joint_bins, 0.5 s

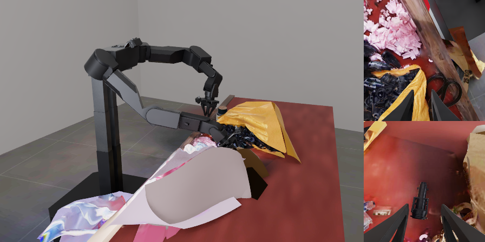R joints -47 -8 22 -31 -15 -19 31, 683 -71 36, 72 -2 -70, -2 -100 1, 46. L joints 81 -37 -100 77 33 -69 -25, 444 200 130, -8 -15 -98, -87 49 0, 24. Camera 990 -1728 819, -32 88 -34, 94 34 0

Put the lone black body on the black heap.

124 126 126 147 125 133 113 118 128 128 128 128 128 128 128 65
